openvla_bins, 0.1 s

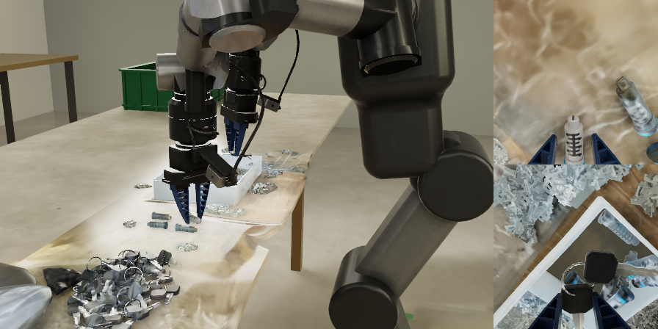R -32 -37 1366, -9 95 29, 48 30 -83, 22. L -105 98 1077, 1 96 27, -73 19 -66, 25. Camera 401, 0 -96 -27

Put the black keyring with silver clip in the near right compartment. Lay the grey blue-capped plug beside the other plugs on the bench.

128 131 128 131 126 136 0 128 121 125 128 128 128 67
